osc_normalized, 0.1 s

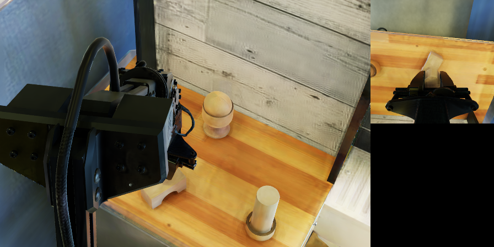R 296 139 68, 2 1 -100, -12 99 0, 28. Camera -15 -104 681, 50 33 -80, 55 -84 0

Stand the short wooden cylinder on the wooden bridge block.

[-0.003, -0.002, -0.014, 0.004, 0.011, 0.014, 1.00]
